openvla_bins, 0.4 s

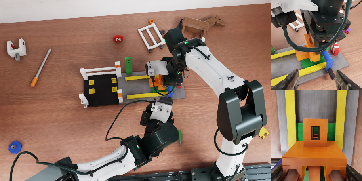R 113 -47 891, -25 33 91, -9 -94 32, 58. L 87 45 781, 24 -70 67, 96 26 -8, 40. Camera 910, 1 -33 -94

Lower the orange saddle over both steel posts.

125 127 122 128 134 125 116 128 128 128 128 128 128 106
